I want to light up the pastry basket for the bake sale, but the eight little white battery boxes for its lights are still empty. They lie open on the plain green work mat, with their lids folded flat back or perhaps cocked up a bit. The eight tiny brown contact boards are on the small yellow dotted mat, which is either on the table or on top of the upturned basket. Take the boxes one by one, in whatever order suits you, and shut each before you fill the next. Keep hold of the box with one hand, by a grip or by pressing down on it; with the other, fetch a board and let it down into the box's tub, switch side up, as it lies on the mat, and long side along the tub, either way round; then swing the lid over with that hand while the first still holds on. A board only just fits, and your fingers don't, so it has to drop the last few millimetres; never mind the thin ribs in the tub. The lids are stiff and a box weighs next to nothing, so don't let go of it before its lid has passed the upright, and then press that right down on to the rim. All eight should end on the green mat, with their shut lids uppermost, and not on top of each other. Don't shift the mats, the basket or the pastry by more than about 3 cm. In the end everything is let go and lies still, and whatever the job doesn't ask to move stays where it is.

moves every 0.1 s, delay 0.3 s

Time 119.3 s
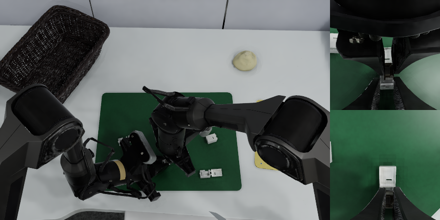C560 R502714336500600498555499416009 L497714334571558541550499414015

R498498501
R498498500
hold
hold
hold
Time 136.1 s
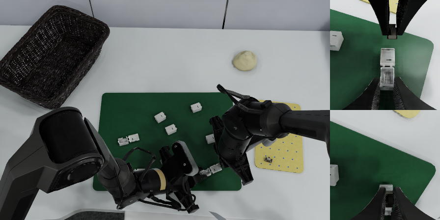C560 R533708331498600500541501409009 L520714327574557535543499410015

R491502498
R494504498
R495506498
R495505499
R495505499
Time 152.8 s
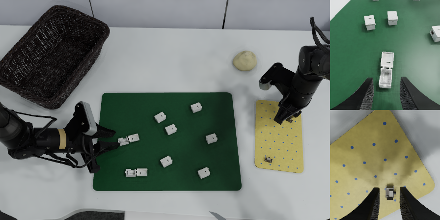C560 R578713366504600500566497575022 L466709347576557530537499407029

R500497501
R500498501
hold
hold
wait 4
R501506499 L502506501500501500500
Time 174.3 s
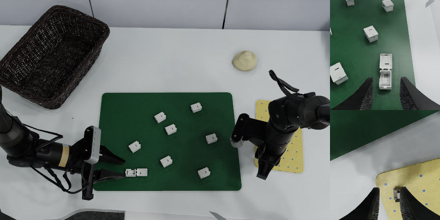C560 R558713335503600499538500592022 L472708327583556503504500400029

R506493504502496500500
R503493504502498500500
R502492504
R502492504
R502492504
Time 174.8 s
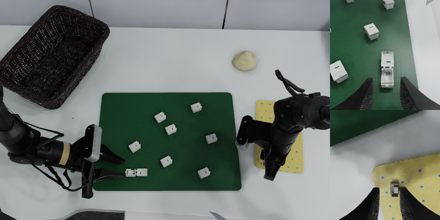C560 R561714335504600499532500595022 L472709328582557502503498400029

R502493504
R501495503
R500497502
R500498502
hold
hold
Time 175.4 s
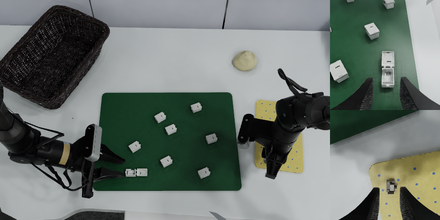C560 R561712336503600501532498595022 L472709328582557502503498400029

hold
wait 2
R499506500 L502506499
R499512501500499501500 L505511500
R498515501 L506513500
R498518500 L505511503
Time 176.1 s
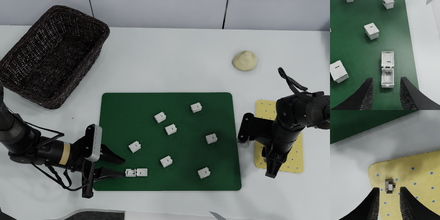C560 R561712336503600501532498595022 L472709328582557501503498400029

R498515497 L504508504
R499513496 L503505504
R499509496 L502502504
R500508496 L501500503
R500506495 L501499503
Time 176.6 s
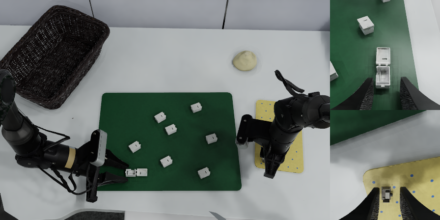C560 R561715337503600502530497595022 L474714327582557499502497400029

R500506495 L501499503
R500506495 L500499503
R500506495 L500499502
R500505496499500500485
R499503498500500500485
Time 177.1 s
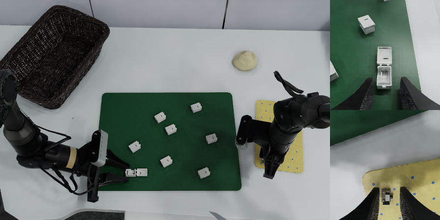C560 R561716337503600502530497595022 L474715327582558500502497400029

R499497499500500500494
R499493500
R495491499501504500500 L500500500500500499482
R490489500502508501500 L500500500500500500482
R485488500502516501500 L500495500500500500490
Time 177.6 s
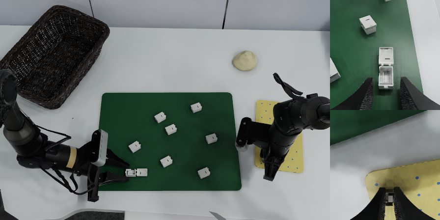C560 R561717336503600501530498595009 L474714327582557501502498400029

R482488499501521502500 L500491500
R480489499501524502500 L503488500500497500500
R478489501501525502500 L507486500500495500500
R477489501501526502500 L515488497500490500506
R477489501501526502500 L520490496499485500500
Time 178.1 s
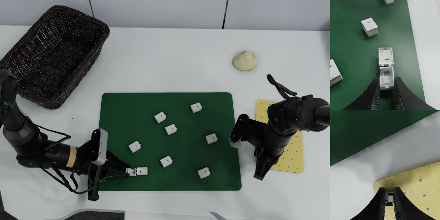C560 R558715335503600501543498590009 L474714328582557501503498400015

R478489500501526502500 L524493497499481500500
R477490500501526502500 L527494500500479500500
R477490500500526502500 L529495501501477500500
R477490500500526501500 L529496501501476500500
R478491499500526501500 L529496502501475499500
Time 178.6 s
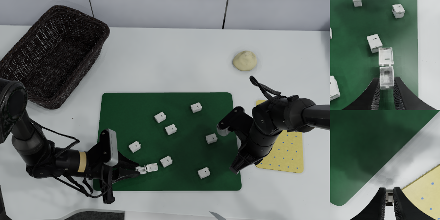C560 R549713335502600501573498568009 L482710327581557515520498402015

R478493498500526501500 L529495502501474499500
R478495498499526501500 L528496502500474499500
R478495498499525501500 L527497503499475499500
R478495498499525501500 L526500504499477499500
R478494498499525501500 L524504502498478499500
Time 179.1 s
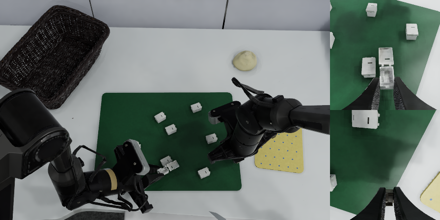C560 R540710335501600502592499538009 L495710326571558540549500413015

R478494498499526501500 L518509500498483500500
R478495497499526501500 L513512499498487500500
R478495497499526501500 L507514499499493501500
R479495497499526501500 L504514498499497501500
R478495497499525501500 L502509498
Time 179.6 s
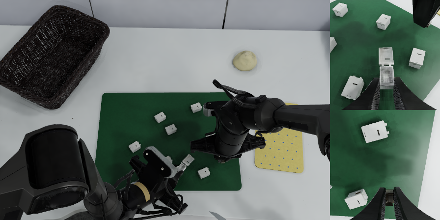C560 R532709334500600501600499508010 L505710327557556559572500430015

R478495497499525501500 L503502498
R478496497499526500500 L503500498
R478496496499526500500 L503500498
R479497496499526500500 L503500498
R480497497499525500500 L503500498
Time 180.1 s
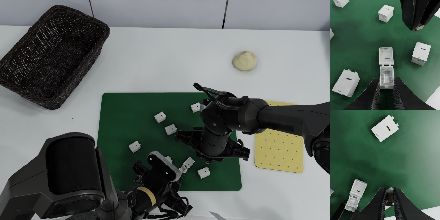C560 R523708333499600501595501470010 L506714327553558562576502435015

R483498498499521500500 L503500498
R485499498499517500500 L502500499
R490503497499510499500
R494505496499505499500
R496506496
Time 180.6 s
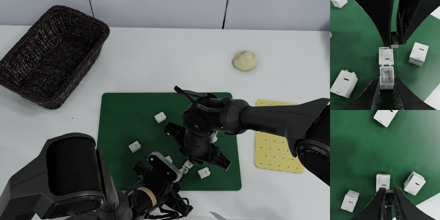C560 R515708333499600500581501442010 L507714326553557562575501434015

R496504497
R496505497
R496506497
R496506497
R498504497
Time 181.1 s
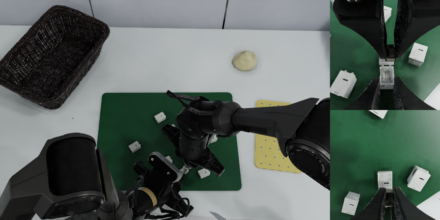C560 R513710331501600499576499435010 L507714326553557562575501434015

R499502498
R500500498
hold
hold
hold
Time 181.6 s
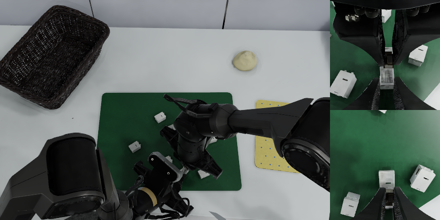C560 R512712331500600499576499435010 L507714326553557562575501434015

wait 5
R499501501500499500500
R498502502500498500500
R497501501
R497501501
R495501499
R493502498
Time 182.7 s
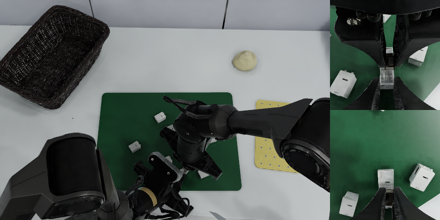C560 R512712330501600499576499435010 L507714326553558562575501434015

R492502497
R492502497
R493501499
R494500499
R494501499
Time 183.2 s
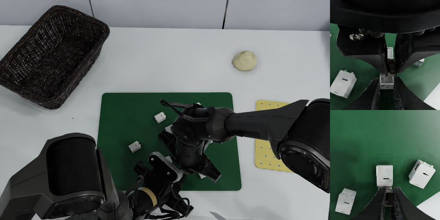C560 R512713329501600499577498436010 L507714326553558562575501434015

R494501499
R494500499
R494500499
R494501499
R495501499
R496500499
R496500499
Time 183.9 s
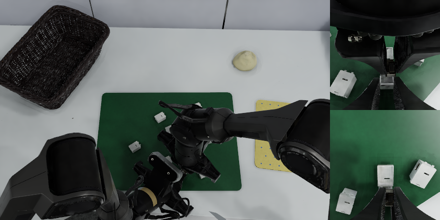C560 R511713329502600499577498436010 L507714326553558562575501434015

R496500499
R497500499
R497500499
R497500499
R497500499
R497500499
R497500499
R497500499
R497500499
R498500501
R499499503
R500499504
R501499505
R501499505
R500499505
R501499505
R503499504
R506498504
R506498504
R505498503
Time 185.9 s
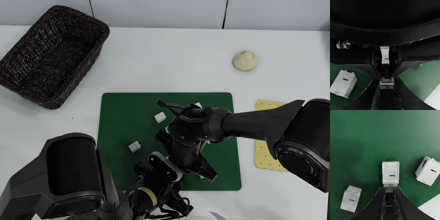C560 R509713329500600499577499436009 L507714326553558562576501435015

R504498502
R503498501
R502498501
R501499501
hold
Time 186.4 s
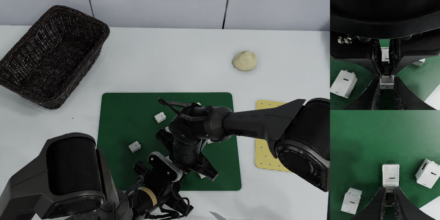C560 R510713330500600499577499436010 L507714326553558562576501435015

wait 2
R501499499
R502499498
R501500496
R499501495
R499502494
R498503493
R498503494
R499503495
R500503495
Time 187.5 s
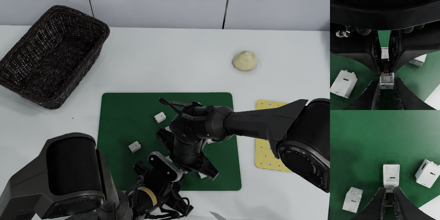C560 R510713330500600500577500436010 L507714326553558562576501435015

R500503495
R500503495
R500502496
R500502498
hold
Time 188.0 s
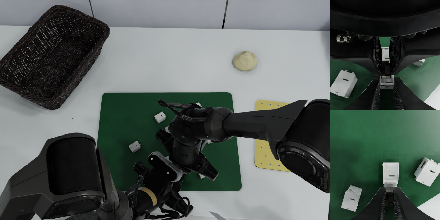C560 R510713329500600500577500436010 L507714326553558562576501435015

hold
hold
R500501500
R499500500
hold
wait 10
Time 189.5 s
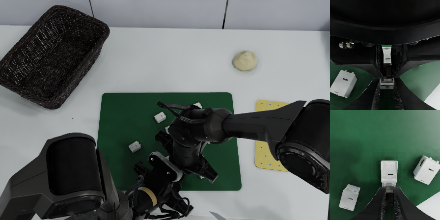C560 R510713329501600499577499436010 L507714326553558562576501435015

R500501500500500500518
R500500500500500500518
R505503507500500500510
R511506513
R513507516501500500500
R514507516
R512506510
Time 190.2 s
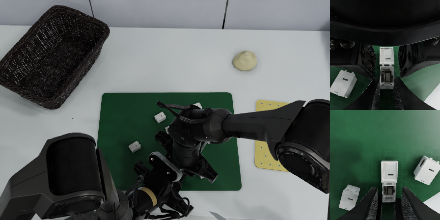C560 R510713329501600499577499436027 L507714326553558562576501435015

R511506507
R509504503
R507503502
R506503501501498499488
R506502500501498499488
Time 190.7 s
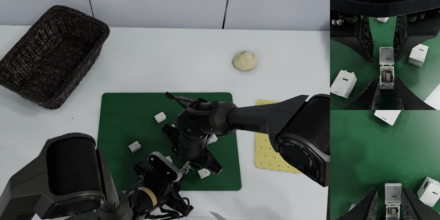C560 R513715334499600500576500435027 L507714326553558562576501435015

R506497500501498499493
R504491502
R503486501
R502482500
R500480499
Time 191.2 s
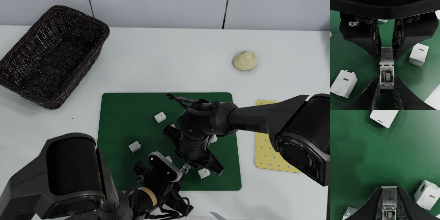C560 R514716334500600500576500435016 L507714326553558562576501435015

R498480497
R495481494
R493483492
R495487494
R497491497 L499501499
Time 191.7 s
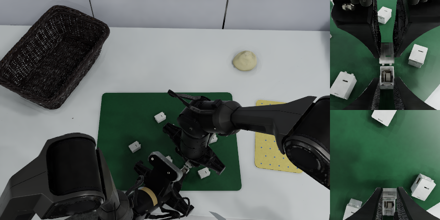C560 R514712333500600500577500436016 L507714327553557562576501435015

R502496504501500500512
R505500508501500500512
R507502509501500500507
R507503510
R507505508
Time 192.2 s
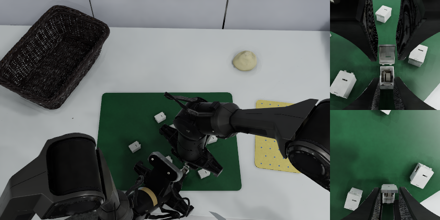C560 R512709331500600500577500436023 L507714326553558562576500435015

R506505506
R507506505
R508506505
R508507505
R507506503
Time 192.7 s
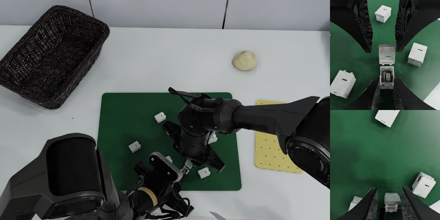C560 R514710334499600501576501435027 L507714326553558562576500434015

R506504501
R505503500
R505502500
R505502500
R505502500
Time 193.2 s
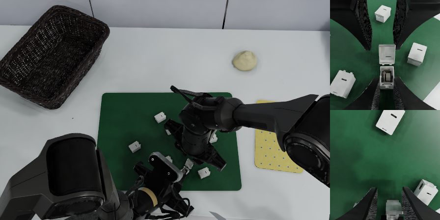C560 R515712336499600501576501435027 L507714326553558562576500434015

R504502500
R503501500
hold
hold
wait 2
R499500500500500500479
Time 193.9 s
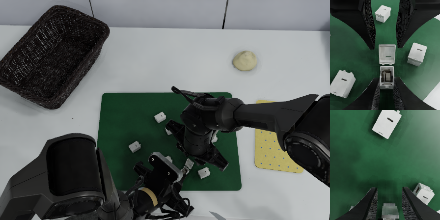C560 R516712336501600501577500436027 L507714326553558562576500434015

R499500500500500500479
R496500495500501500491
R493500490
R490498487
R489496485
R488497486
